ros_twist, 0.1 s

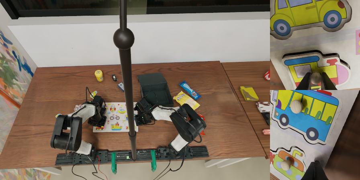R 206 -37 20, 10 42 -90, 29 -88 -37, 0. L 197 211 25, -2 0 -100, -23 -97 0, 12. Camera -199 1 997, 56 -3 -82, -5 -100 0

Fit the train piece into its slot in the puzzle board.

right_twist: {linear: {x: -0.001, y: 0.004, z: 0.000}, angular: {x: 0.00, y: 0.00, z: 0.00}}
right_gripper: {position: 0.000}
left_twist: {linear: {x: 0.002, y: 0.000, z: -0.014}, angular: {x: 0.00, y: 0.00, z: 0.00}}
left_gripper: {position: 0.000}
